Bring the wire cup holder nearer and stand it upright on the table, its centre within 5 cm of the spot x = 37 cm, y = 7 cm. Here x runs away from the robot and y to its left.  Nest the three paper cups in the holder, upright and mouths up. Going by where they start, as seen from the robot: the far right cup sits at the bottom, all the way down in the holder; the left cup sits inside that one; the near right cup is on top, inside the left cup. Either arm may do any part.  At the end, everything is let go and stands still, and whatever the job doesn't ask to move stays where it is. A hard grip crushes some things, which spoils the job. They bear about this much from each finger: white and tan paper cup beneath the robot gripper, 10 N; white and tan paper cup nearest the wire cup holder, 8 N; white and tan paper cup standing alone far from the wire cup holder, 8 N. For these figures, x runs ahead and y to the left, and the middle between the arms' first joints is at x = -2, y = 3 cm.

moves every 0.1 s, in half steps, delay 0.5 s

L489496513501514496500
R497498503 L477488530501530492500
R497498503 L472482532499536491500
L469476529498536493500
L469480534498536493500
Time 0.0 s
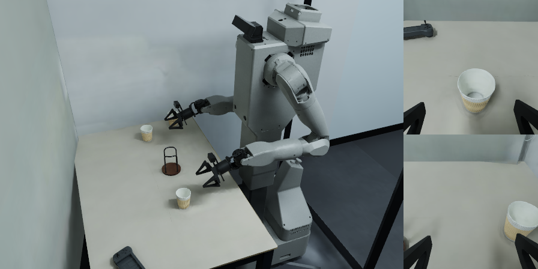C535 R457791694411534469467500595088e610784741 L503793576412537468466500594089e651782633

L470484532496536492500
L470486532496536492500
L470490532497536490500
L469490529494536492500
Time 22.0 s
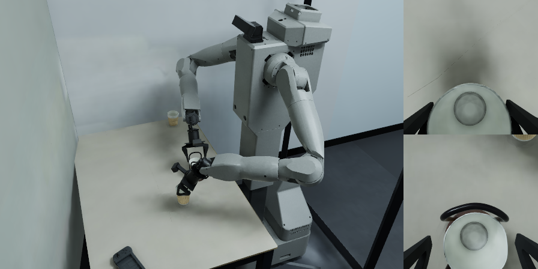C535 R499803627511581443402500482088e489739765 L480804574447582521535498594071e613747534

L502504501
L502504501
hold
hold
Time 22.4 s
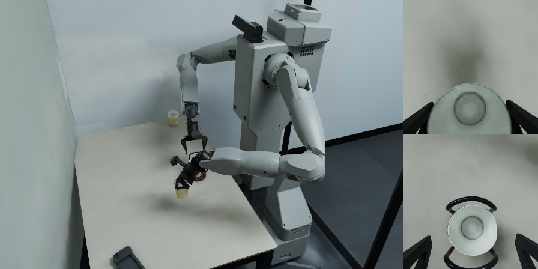C535 R499797631511580441402501482088e489736770 L479795573446581521535500594071e612741530

hold
R494496530500504500500 L507496509500506500500
R488494559500510500500 L513486517500512500500
R480494580500514500500 L515482518500514500500
R476500587502516501500 L511476510497512501500e498458476
R482498581502514501500 L508474507497512501500e496456475
R490496552500508500500 L502474501499508504500
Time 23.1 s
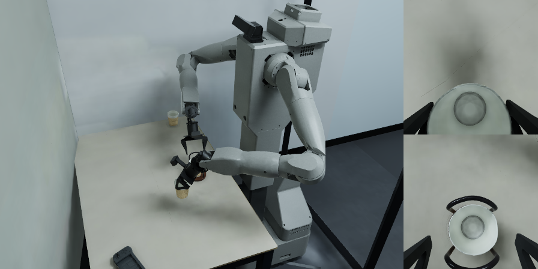C535 R499797631511580442402501482088e490735771 L479796573446582521535500594071e612741530

R487498550500508500500 L497472501500508506500
R485496560498510499500 L506480508499512504500
R482496574498514499500 L512480515500514500500e497468484
R483502560502512501500 L504482508499508502500e495470485
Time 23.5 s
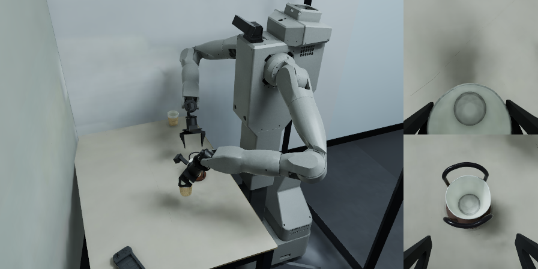C535 R496795645506581442400501490088e495731782 L484796578451583525544498590071e612737528

R485502556502510501500 L499474502499508504500
R486496557500510500500 L500472506499510504500
R483496572500512500500 L508476513499512502500
R483502560502510501500 L507486511502508501500
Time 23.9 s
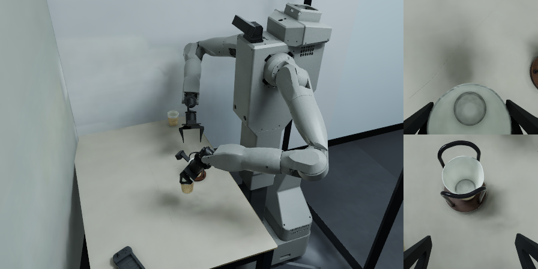C535 R493794655503580441400501496088e500726792 L486793580452583529550499587071e612732525

R485502556500510500500 L509486510501510503500
R486498559498510499500 L509484512499512502500e498474489
R483498572500512500500 L512482513499512502500e498472489
R483502560502510501500 L502478507499508502500
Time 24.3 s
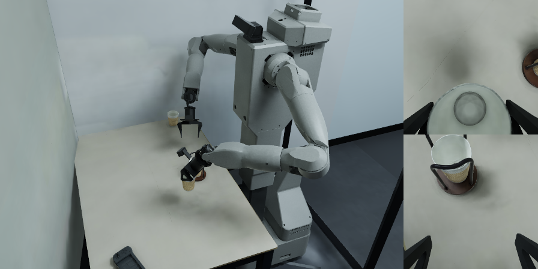C535 R490794666498581441400501504088e507720801 L487790582453583532556499583071e612728524

R485502554502510501500 L500476506499508504500
R486498559500510500500 L507482511499512502500
R483498572500512500500 L512482515499514502500
R485502560503510499500 L506486508499508502500
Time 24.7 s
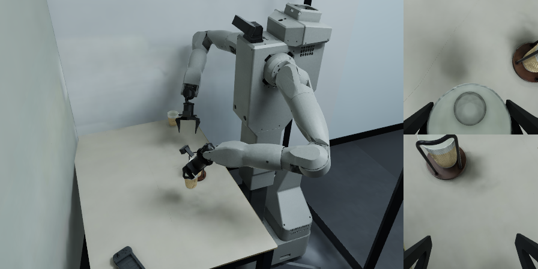C535 R486794677494581441401500511088e514714808 L491789585457583535562499579071e612726523

R487502555501510498500 L506486508499508502500
R486500559498510499500 L510486514501512503500
R482500576500512500500 L513484517501514503500
R482504564504510499500 L507486509499508502500e496480492
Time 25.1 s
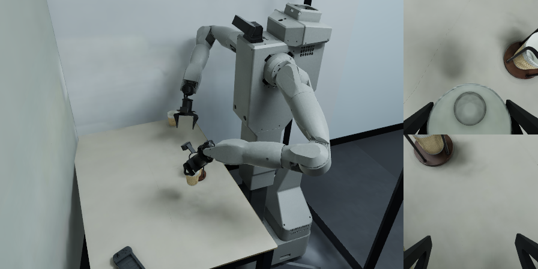C535 R483793689489581442402500518088e521707814 L492786587459583538567499574071e612723522

R484502558503510499500 L506486508499508502500e496480494
R486500559498510499500 L506478508499510502500
R482500574500514500500 L504474512501512504500
R484504564504512501500 L506486508499508502500
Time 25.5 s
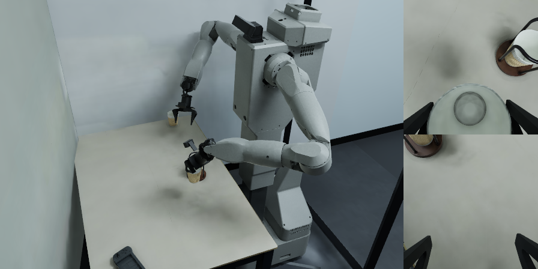C535 R480793699486581443403500524088e527701819 L494784590461582541572499569071e612722521

R484502558502510501500 L507488509499510502500
R483500560498510499500 L512488515500512500500
R482500574501512498500 L513486517500514500500
R485502562504510501500 L507488511499508502500
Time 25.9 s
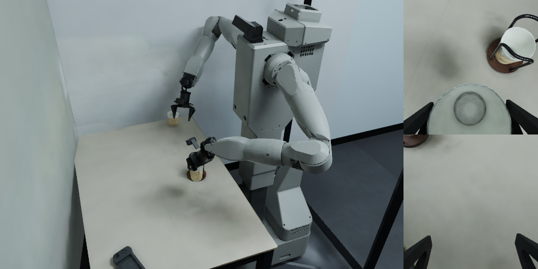C535 R477793710483581444405501531088e534695822 L497783593464582544576499565071e612720520

R485504556502510501500e515468505 L505490510501508503500
R485508562500512500500e514466503 L512490515501512503500
R484514581499514497500e518464504 L515488518499514502500
R491518575503512497500 L509490512499508502500
